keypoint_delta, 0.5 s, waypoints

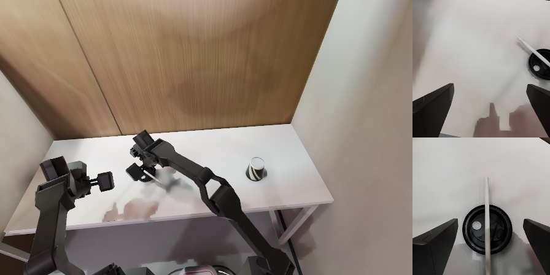R -280 688 516, -53 76 38, 59 1 80, 69. L -428 627 382, -16 75 64, 97 -1 25, 75. Camera 800, -1 72 70, 100 1 0

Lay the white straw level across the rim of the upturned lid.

R504478496491499487511499514 L500500500504500501496500499
